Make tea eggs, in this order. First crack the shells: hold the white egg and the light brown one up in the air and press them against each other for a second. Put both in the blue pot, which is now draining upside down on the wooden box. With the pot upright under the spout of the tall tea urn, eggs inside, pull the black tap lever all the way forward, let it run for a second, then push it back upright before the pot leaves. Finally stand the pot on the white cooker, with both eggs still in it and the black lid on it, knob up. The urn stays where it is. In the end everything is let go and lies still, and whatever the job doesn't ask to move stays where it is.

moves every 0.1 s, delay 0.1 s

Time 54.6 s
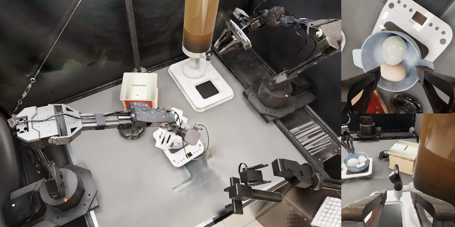C556 R551686457418543463541499409037 L506715372518594529539466586051

L491489486523502489500
L491489486523503490475
L492490486523503490475
L492491486523503490485
L492491486524503491500
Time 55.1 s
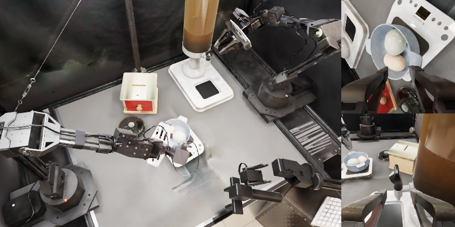C556 R551686457418543463541499409037 L501712366531573561528432568027

L493494486524502491500
L494496485524502490500
L495502485524502491500
L495505485524502492500
L496507486524502492500
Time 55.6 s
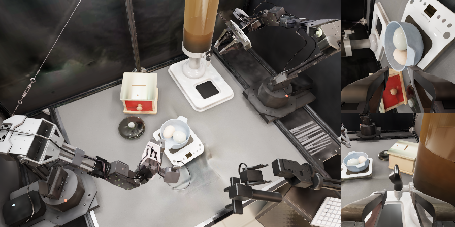C556 R551686457418543463541499409037 L498712361539547579518412543027

L496508487524501491500
L498511490524501491500
L499511492522501491500
L499508495516502494500
L502505498511502495500
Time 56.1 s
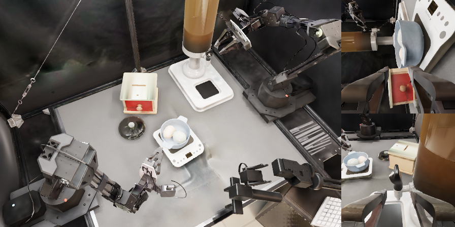C556 R551686457418543463541499409037 L496717357542514590506401513027

L504504500508502496500
L505504501507502495500
L505503502506501495500
L505502505504500496500
L505501506502500497500
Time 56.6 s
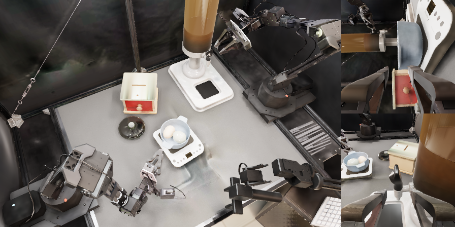C556 R551686457418543463541499409037 L496719358543503590503400501027

L505501505
L504500503
L503499500
L502498499
L502498499
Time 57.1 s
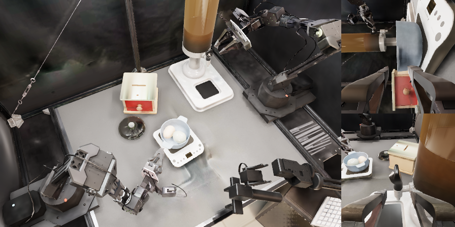C556 R551686457418543463541499409037 L497720359543502590503400500027

L502498499
L502498500
hold
hold
hold
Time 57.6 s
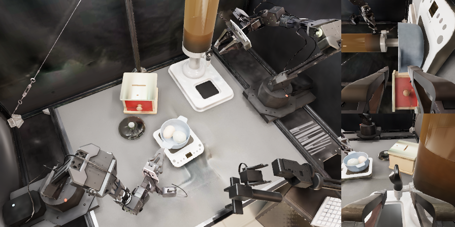C556 R551686457418543463541499409037 L498720359544501590501400500027

hold
L503501504
L505501508500501500500
L508500513
L510500516
L509501514
L506501510
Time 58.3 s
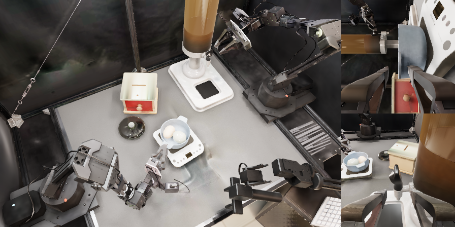C556 R551686457418543463541499409037 L500720364544500590500400500027

L504501504501501501474
L502500501501501501474
L501500500501501501487
hold
hold
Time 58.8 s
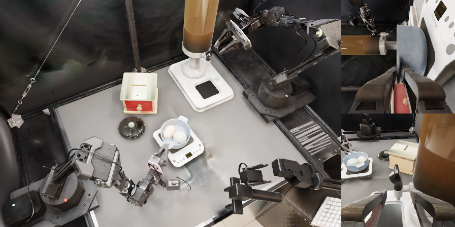C556 R551686457418543463541499409037 L502720366545500589500400500004

hold
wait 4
L500495501
L501491502
L502481505
L503472507
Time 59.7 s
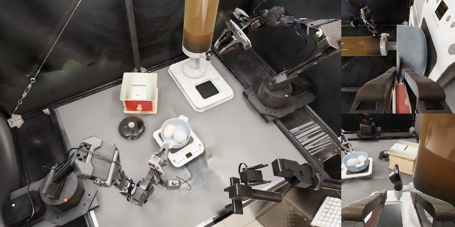C556 R551686457418543463541499409037 L503718366545500589502400499004

L507470516
L510473523
L514482532
L518488536
L518491532
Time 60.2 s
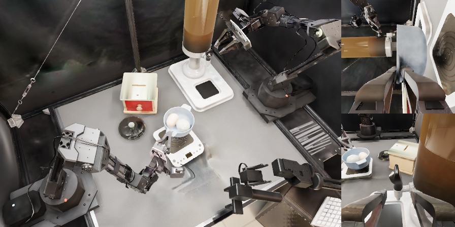C556 R551686457418543463541499409037 L506710377545501589503400499004

L520493531499502498497
L522495532
L521497533
L521499535
L522499535
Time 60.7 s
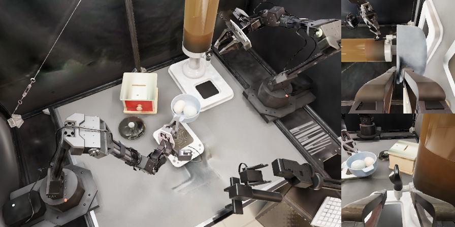C556 R551686457418543463541499409037 L513709392546501589501400500004

L521499534
R497500498 L521499534500502499497
R494501496 L523499535
R491501494 L521500534
R488502492 L521500535
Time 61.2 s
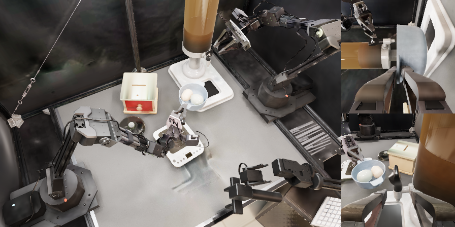C556 R550686456418543463540499409037 L521710407547501588502400501004

R486502490 L522502535
R485503488 L521501533
R486503489 L521501534
R487503490 L521499535
R489502491 L520499533
